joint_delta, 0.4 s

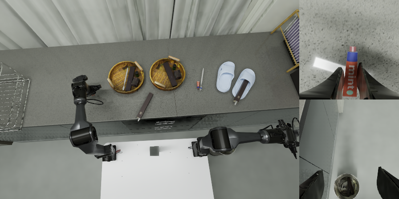R joints -90 82 -73 6 45 -5, 22 -678 174, 7 -67 -74, -99 -10 0, 60. L joints 11 94 -76 2 57 -14, 369 373 77, 32 11 -94, 34 -94 0, 13. Camera -43 -8 1017, 33 2 -94, -5 -100 -3

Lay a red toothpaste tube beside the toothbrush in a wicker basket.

L422533349493587518494
